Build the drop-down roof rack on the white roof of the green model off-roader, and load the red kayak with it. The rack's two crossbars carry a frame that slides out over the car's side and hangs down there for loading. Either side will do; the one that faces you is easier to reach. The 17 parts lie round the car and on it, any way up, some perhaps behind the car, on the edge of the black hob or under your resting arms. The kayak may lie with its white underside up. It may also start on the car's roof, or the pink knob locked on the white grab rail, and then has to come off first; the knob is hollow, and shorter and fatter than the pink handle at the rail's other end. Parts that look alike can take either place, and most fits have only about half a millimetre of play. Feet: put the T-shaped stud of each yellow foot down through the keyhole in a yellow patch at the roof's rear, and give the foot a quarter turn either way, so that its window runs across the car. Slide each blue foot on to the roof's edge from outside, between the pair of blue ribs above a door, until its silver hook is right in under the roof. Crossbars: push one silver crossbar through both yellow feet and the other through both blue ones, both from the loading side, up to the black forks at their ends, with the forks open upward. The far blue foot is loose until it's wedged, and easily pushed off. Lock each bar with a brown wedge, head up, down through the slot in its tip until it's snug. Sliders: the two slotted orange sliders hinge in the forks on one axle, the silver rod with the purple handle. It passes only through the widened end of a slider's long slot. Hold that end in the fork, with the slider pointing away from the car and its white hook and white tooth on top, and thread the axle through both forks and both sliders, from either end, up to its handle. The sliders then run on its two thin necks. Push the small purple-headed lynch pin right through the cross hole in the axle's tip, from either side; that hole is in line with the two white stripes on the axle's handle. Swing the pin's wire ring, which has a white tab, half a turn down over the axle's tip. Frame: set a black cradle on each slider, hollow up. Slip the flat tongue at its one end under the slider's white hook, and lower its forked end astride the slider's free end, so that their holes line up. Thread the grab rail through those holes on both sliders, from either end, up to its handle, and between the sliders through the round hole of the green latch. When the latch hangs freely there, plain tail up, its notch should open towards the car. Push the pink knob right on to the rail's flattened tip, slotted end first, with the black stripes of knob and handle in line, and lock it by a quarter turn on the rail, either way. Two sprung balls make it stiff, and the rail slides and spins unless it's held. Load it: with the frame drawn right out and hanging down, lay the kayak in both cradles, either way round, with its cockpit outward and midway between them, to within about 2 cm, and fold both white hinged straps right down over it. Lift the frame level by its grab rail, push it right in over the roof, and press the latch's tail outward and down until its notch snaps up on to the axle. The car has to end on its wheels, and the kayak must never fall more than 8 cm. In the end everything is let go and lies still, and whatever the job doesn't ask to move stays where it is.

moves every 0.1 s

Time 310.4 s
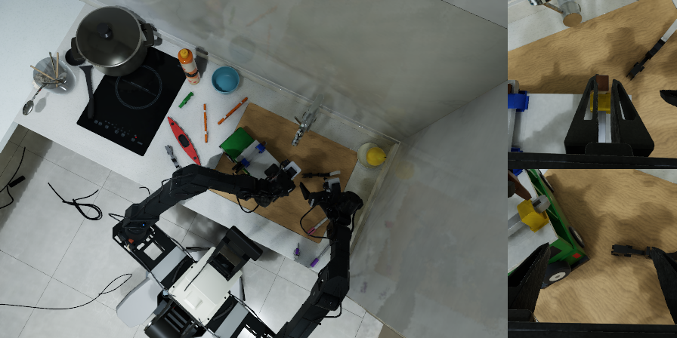C581 R555831291463554576592532523092 L533819302549564559569514429010

L500502501
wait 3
L500502502
L500503502
L499504502
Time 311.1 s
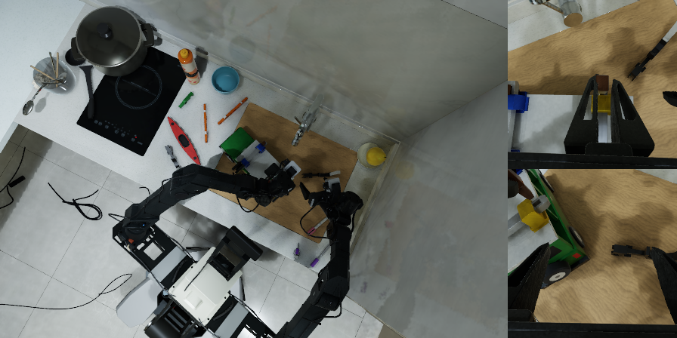C581 R555831291463554576592532523092 L533820303548564560569514429010

L500504501
L500505500
L500505500
L500506499
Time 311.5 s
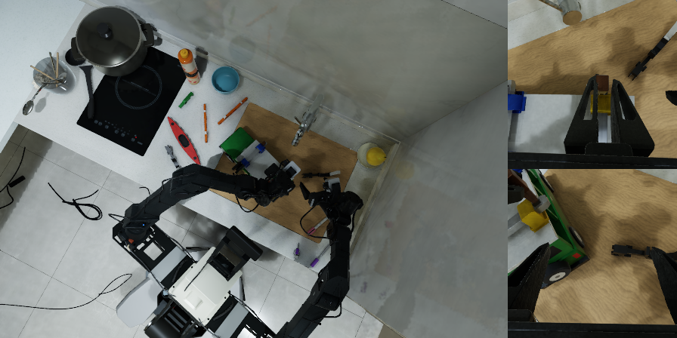C581 R555831291463554576592532523092 L533822303549564560569514429010

L501504499
L502503498
L502503496
L501503497499500499490
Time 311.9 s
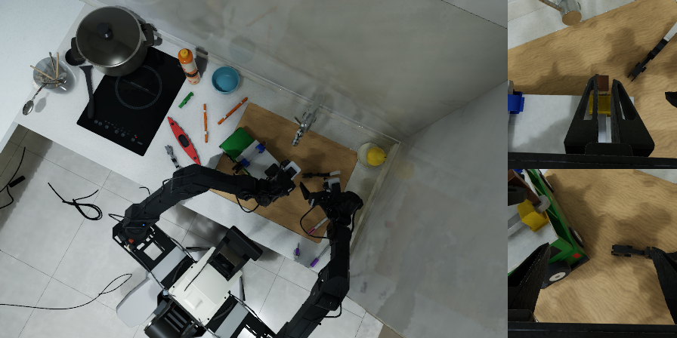C581 R555831291463554576592532523092 L533822303549563560569514429010

L500502500498500498490
L499503501497500498490
L497501503497500497490
L498501503495500496490
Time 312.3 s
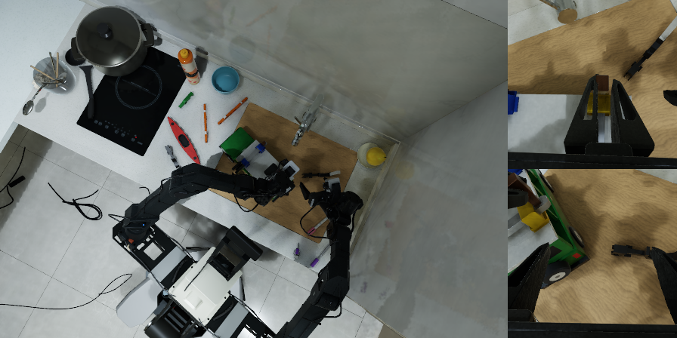C581 R555831291463554576592532523092 L533823303551564557569509428010

L498503502494499495490
L498502502497499496490
L499501501
L499501501
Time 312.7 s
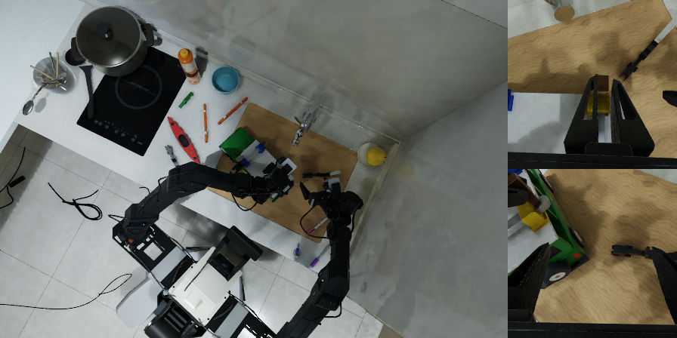C581 R555831291463554576592532523092 L533823303554564555570503428010

hold
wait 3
L500502502498500499490
L499504502497500498490
L499506502
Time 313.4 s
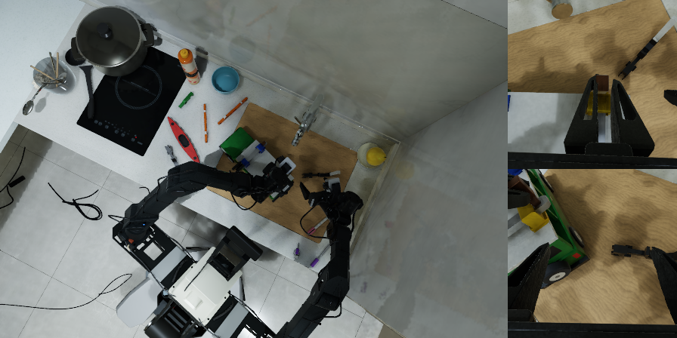C581 R555831291463554576592532523092 L533824303555565553569500428010

L499508501
L500506501501500500490
L500506501
L500506501
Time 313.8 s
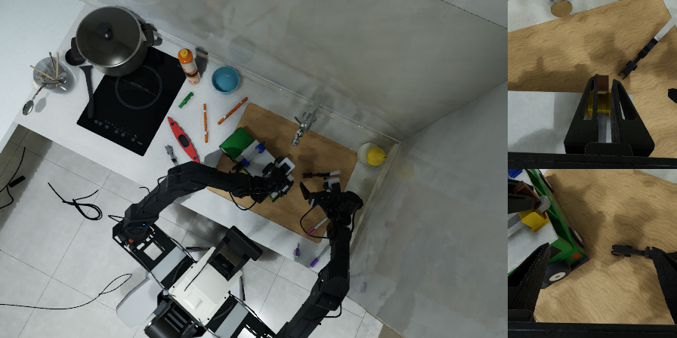C581 R555831291463554576592532523092 L532826303555564553569500428010

L500506501
L500506501
L500506501
L500506501
L500506501
L500506501
L500506501
L500506501
L500506501
L500506501
L500506501
L500506501
L500506501
R499496486498504498500 L500503500
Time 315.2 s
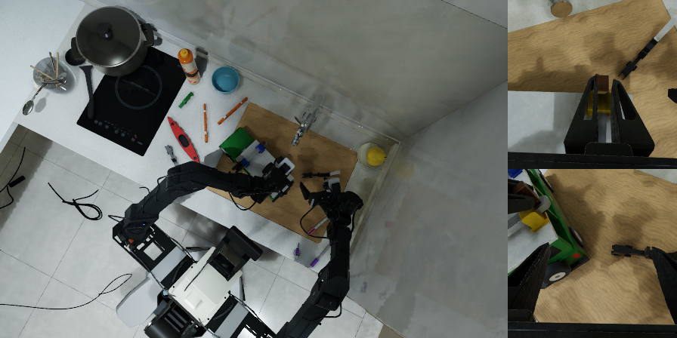C581 R555831291464555576593531521092 L532826303556564553569500428010

R497493472496507497500 L500500500500500500490
R495488471496506497500 L500499500
R496483470498506496500 L500499500500500500514
R497485466497508496500 L500499500500500500513
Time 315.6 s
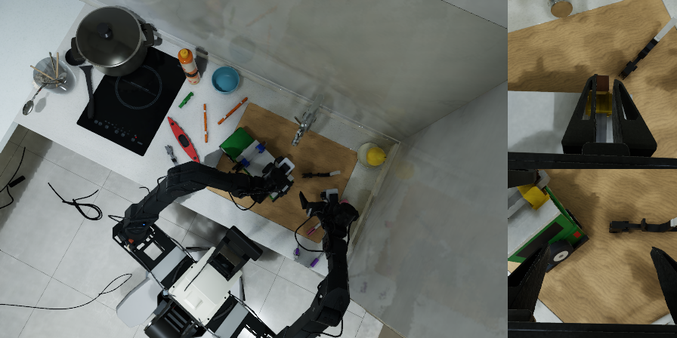C581 R554830280475562575596527510092 L532826303556564553570500428017

R495486461496508495500 L500499500500500500510
R496487476499504497500
R496486476500505497500 L496494495
R497490469498508496500 L492490491
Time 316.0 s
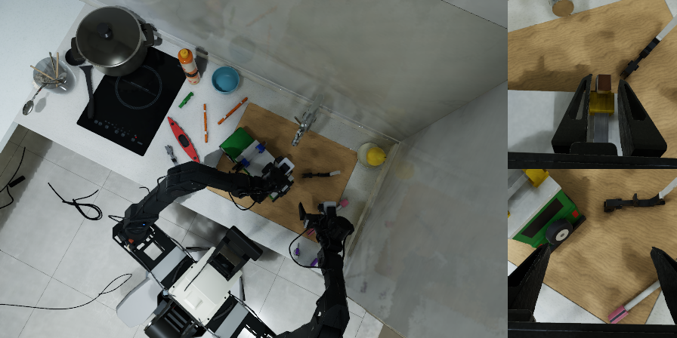C581 R554827269486566573598522499092 L532826303555564554570500428022

R494488461497508496500 L490487489
R497488476500505497500 L493488493
R497487476500505497500 L487484494500500500500
R497490469499508495500 L478480493500500502500
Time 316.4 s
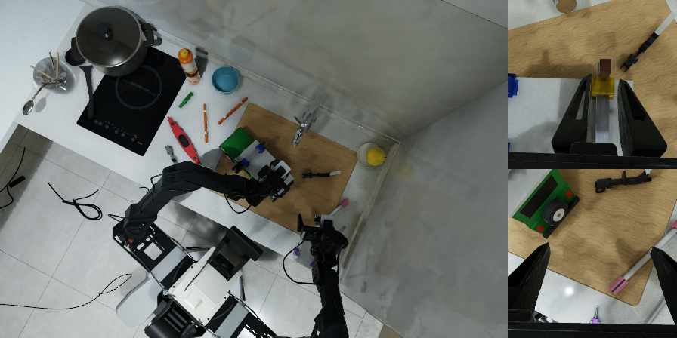C581 R553825257497570572598516489092 L527822300554565554569502428022

R494489462498508495500 L474475491499501502500
R496489476500505497500 L482480496
R497489476501505497500 L480488508499501501500
R497490468500508496500 L473496516499501505500
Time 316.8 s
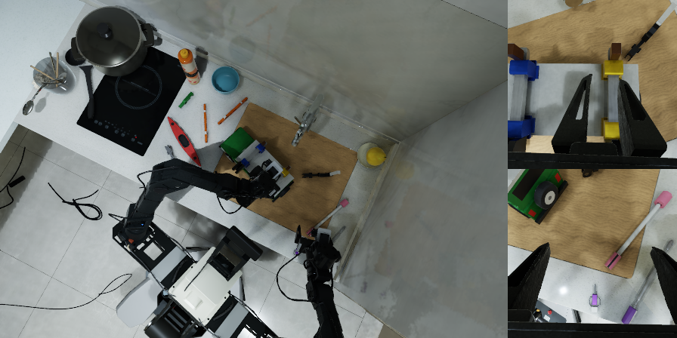C581 R552822246508571570597510478092 L519818299553567552568503427022

R495489461499508496500 L466498522499501507500
R496489476501504497500 L478494516
R496491477501504497500 L480497519500500502500
R497493471500507496500 L477503522499501504500
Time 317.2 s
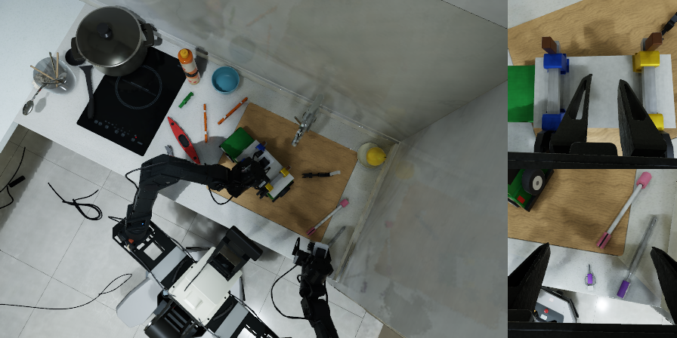C581 R551820237518571568595504470092 L512818305550571550566505425022

R495491466500507496500 L471507528498499506500
R496493479501504498500 L473506530498499505500
R496496492 L475507531498499504500
R499499498 L475510531498499504500
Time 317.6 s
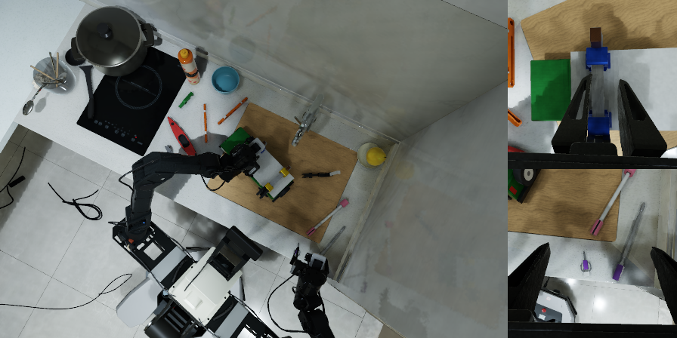C581 R550818228525571566593501464092 L502823318545576547566507425022

L484505519
L485506519499499503500
L485511523498500503500
L480514532498498504500
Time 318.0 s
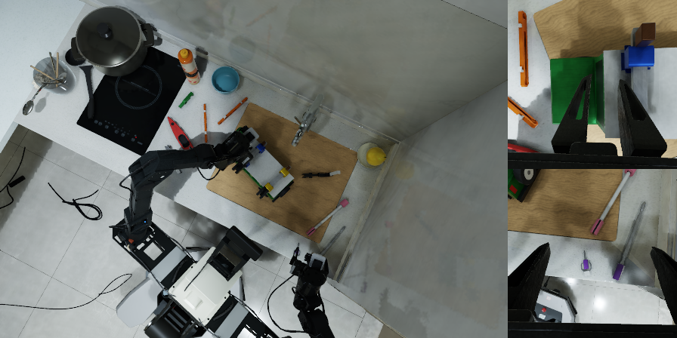C581 R550818228525571566593501464092 L496826325542579545565508425022

L488508519
L489510519499499502500
L488514523497500502500
L482517532498498503500
